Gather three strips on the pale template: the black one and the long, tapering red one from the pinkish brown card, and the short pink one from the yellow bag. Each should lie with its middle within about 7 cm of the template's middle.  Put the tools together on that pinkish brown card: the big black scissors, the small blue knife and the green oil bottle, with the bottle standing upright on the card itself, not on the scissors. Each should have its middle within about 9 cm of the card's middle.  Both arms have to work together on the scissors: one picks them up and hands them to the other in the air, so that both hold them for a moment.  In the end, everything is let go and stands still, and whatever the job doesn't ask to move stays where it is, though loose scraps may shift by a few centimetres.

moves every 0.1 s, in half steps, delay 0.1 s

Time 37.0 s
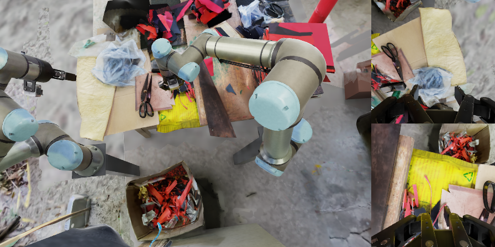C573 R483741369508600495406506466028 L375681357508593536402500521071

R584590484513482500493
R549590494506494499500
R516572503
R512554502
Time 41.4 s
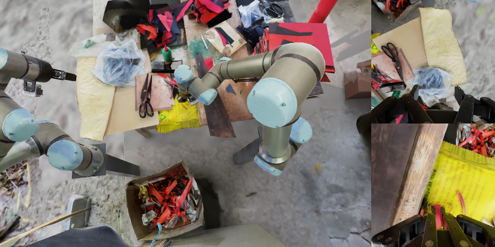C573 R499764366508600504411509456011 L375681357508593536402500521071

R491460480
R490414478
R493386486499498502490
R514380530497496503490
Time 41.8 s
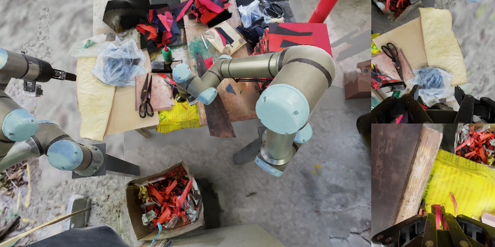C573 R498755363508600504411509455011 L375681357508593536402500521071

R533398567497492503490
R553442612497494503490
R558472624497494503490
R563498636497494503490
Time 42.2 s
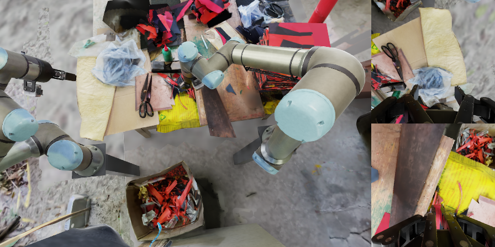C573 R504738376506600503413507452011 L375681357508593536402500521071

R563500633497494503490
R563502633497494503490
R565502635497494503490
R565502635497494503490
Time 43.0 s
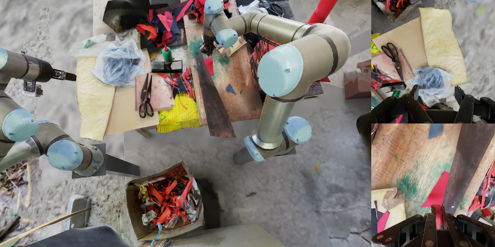C573 R527738425502600499416501445011 L375681357508593536402500521071

R566510633499496502490
R561528627497494503490
R559546620497492503490
R538564579
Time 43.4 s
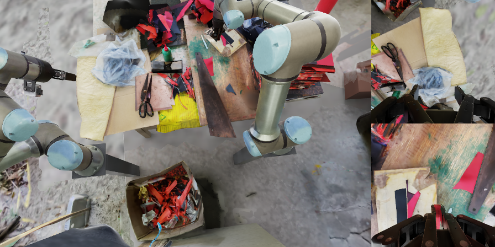C573 R538741449501600498418499443011 L375681357508593536402500521071

R522566545
R507556514
R505544504
R501524498
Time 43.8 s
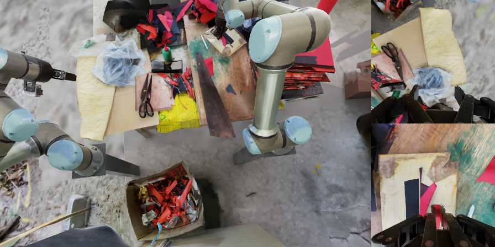C573 R542751457500600498419499441011 L375681357508593536402500521071

R501512498
R503504500
R503504500
hold
hold
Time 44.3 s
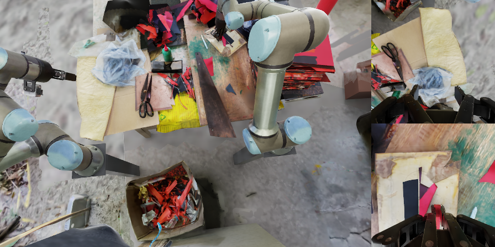C573 R542753457500600498419499441011 L375681357508593536402500521071

hold
hold
R500500500500500500514
R500498500500500500514
R497476500500500500514
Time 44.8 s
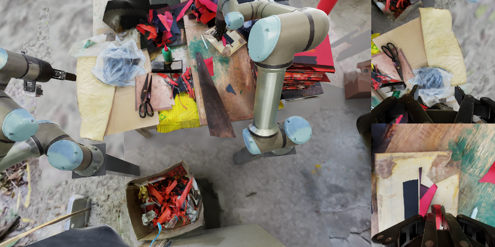C573 R542753457500600498419499441016 L375681357508593536402500521071

R496452499
R463432488500518500500
R431430476503534500500
R402466465503546500500
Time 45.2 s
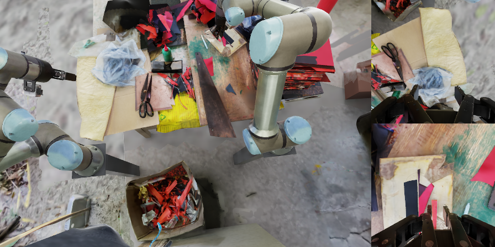C573 R539746456500600497416499446025 L375681357508593536402500521071

R397500464506544499500
R425536471503528500500
R456550484502510501500
R487550494
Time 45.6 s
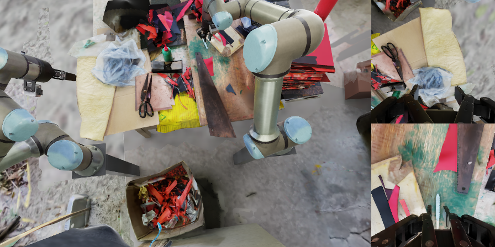C573 R524746450500600500406500467025 L375681357508593536402500521071

R493540496
R498520499
R498508499
hold
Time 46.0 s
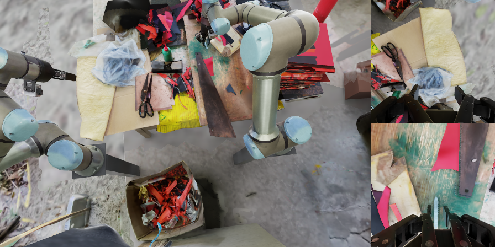C573 R523752450500600499406499467025 L375681357508593536402500521071

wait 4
R500502500
R500504500501502498500
R502506501
R503506500
R504506498
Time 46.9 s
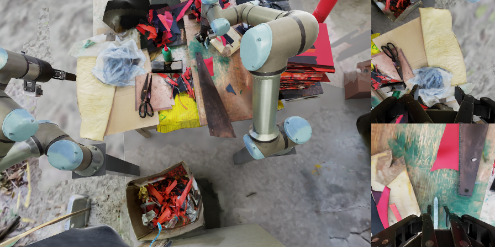C573 R523753450500600500406500467025 L375681357508593536402500521071

R504506498
R503506500
R502506501
R502506501
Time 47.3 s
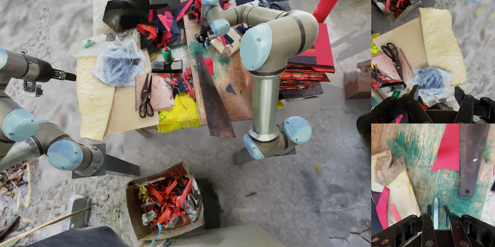C573 R523754449500600500406500467025 L375681357508593536402500521071

R502506501
R503506500
R503506500
R503506500
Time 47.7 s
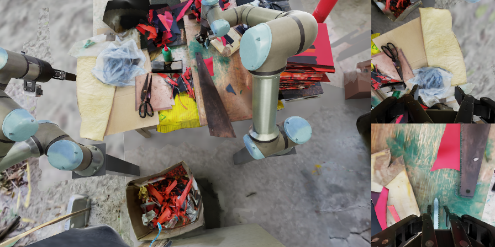C573 R523754450500600500406500467025 L375681357508593536402500521071

R502506501
R503506500
R503506500
R503506500
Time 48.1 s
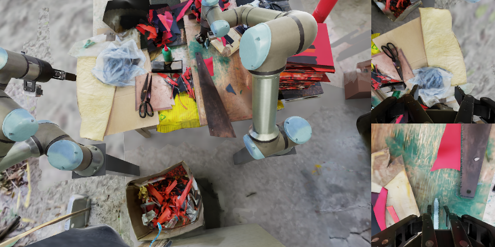C573 R523755449500600500406500467025 L375681357508593536402500521071

R502506501
R502506501
R502506501
R502506501
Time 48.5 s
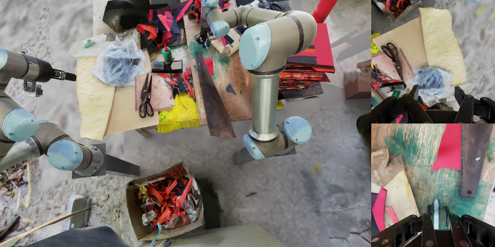C573 R523756449500600500406500467025 L375681357508593536402500521071

R502506501
R503506500
R500500500
hold
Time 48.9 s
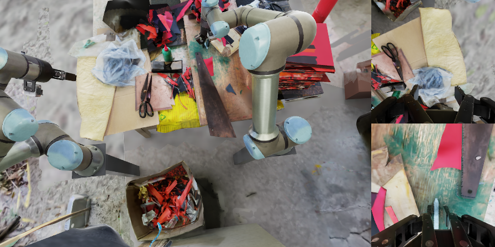C573 R523756450500600500406500467025 L375681357508593536402500521071

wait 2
R500500500500500500476
R500500500500500500476
R500500500500500500477
R500502500500500500492
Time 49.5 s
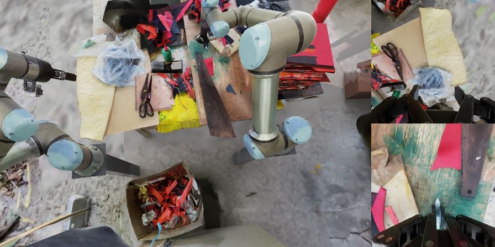C573 R523756450500600500406500467009 L375681357508593536402500521071

R500500500500500500492
R500500500500500500492
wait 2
R500478500
R498456499
R477422481
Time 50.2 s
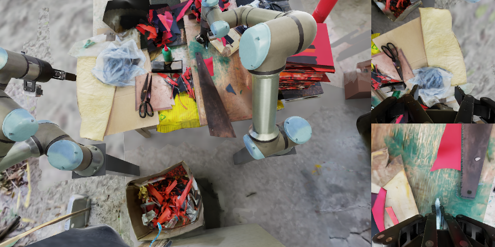C573 R523755449500600500406500467009 L375681357508593536402500521071

R454406462499502502492
R421420432499504502492
R406446416497504503492
R392476402496504502492
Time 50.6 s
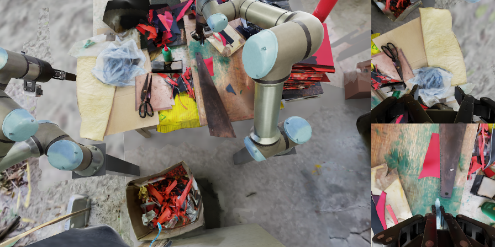C573 R513741441500600499405499469009 L375681357508593536402500521071

R392488402
R389496402497504500492
R389498402
R389498402497504503492
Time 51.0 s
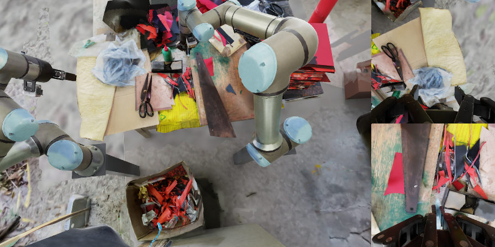C573 R493739423499600497404498470009 L375681357508593536402500521071

R390500401
R390502401496504502492
R390504401
R394522406496504502492
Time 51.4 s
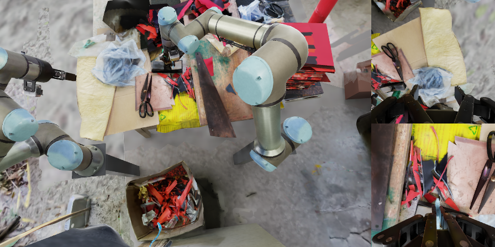C573 R473739405498600495404497472009 L375681357508593536402500521071

R398538407
R418576426
R437602442499502502492
R466604472
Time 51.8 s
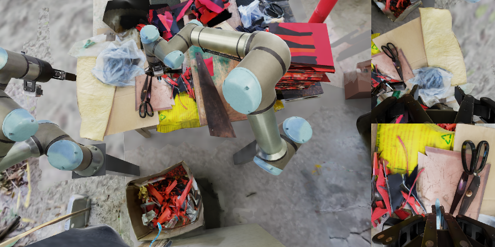C573 R456748389497600494404495474009 L375681357508593536402500521071

R484588484
R498558499
R500542497
R498520499
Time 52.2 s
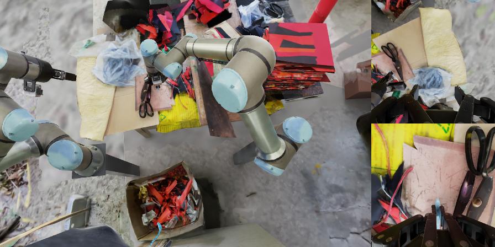C573 R453762387496600493403495474009 L375681357508593536402500521071

R500510500
hold
hold
hold
R500500500500500500514
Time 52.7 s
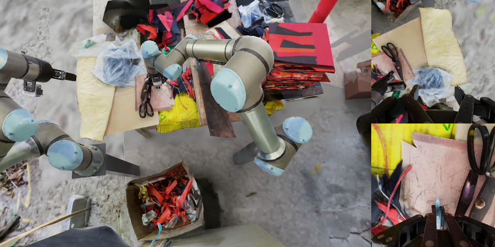C573 R453764387496600493403495474009 L375681357508593536402500521071

R500500500500500500514
R500470500500500500514
R500440500
R507392514519486508500
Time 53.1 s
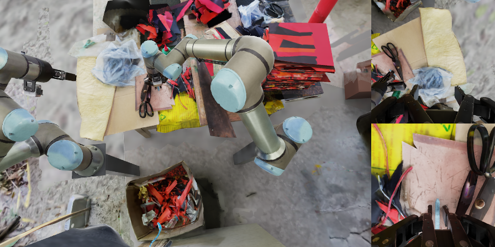C573 R454762387497600493403495474023 L375681357508593536402500521071

R514370527539472519500
R533376554555462528517
R548398574557462529517
R569438602555464528536
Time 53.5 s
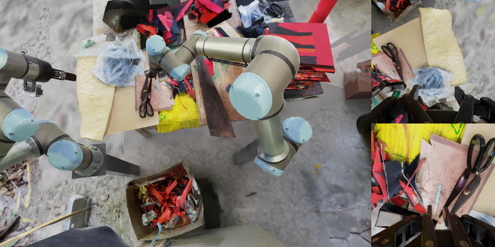C573 R457741393484597515410492457030 L375681357508593536402500521071

R581462615552466525523
R581496628548466524540
R574508630548468524526
R544530610536476517528
